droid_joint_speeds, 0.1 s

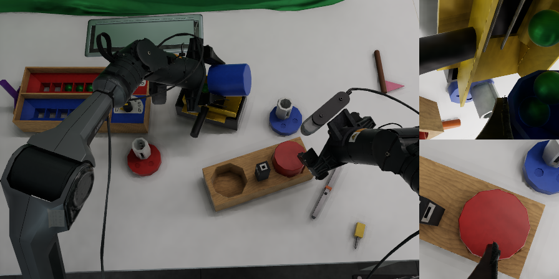R joints 12 74 -42 18 35 -35, 279 -181 128, 40 29 -87, 62 -79 2, 83. L joints -19 118 -92 -44 46 -74, 436 8 120, 24 -63 -74, 93 -8 37, 64. Camera -13 15 858, 39 2 -92, -4 -100 -4

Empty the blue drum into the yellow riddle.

[0.00, 0.00, 0.00, 0.00, 0.00, 0.00, 0.16, 0.29, 0.09, 0.26, -1.03, 0.22, 0.67, 0.48]
